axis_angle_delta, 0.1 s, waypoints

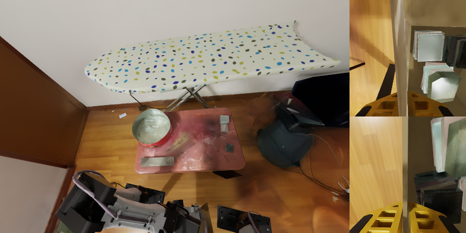R -174 0 412, 3 10 -99, 100 7 4, 3. L -28 40 468, -1 -10 -99, -96 -28 4, 2. Camera 59 2 1206, 49 19 -85, 20 -97 -11

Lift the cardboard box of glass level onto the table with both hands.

right position: 0.6 -1.8 6.7; rotation: 0.11 0.20 0.97 6.7; gripper: 0.0
left position: 0.2 -0.9 6.3; rotation: -0.27 0.13 0.95 8.3; gripper: 0.0
